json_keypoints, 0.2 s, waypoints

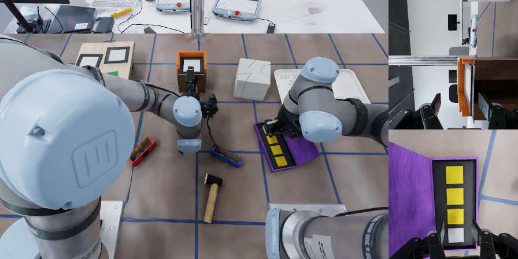R 363 -291 69, 0 0 -100, -21 98 0, 46. L 579 27 141, 100 1 0, 0 0 -100, 62. Camera 4 -2 725, 49 2 -87, 2 -100 -1
{"right": {"points": [363.0, -291.8, 188.6, 369.7, -323.8, 68.5, 355.8, -259.1, 68.7]}, "left": {"points": [459.5, 26.1, 141.1, 579.3, 27.1, 99.5, 579.7, 27.0, 181.7]}}

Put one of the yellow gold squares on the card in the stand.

{"right": {"points": [363.1, -291.9, 188.6, 369.7, -323.7, 68.5, 355.9, -259.2, 68.7]}, "left": {"points": [454.5, 25.9, 154.6, 574.5, 26.7, 113.6, 574.5, 26.8, 195.3]}}
